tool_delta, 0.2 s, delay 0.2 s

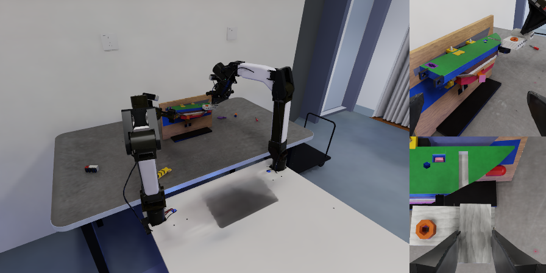R 55 449 1158, -33 85 40, 87 11 48, 25. L -173 414 961, 41 23 88, 90 0 -43, 88. Camera 666, 0 49 87, 100 0 0

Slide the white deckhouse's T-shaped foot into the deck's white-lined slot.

R510490507504504498475 L500500500500500500501
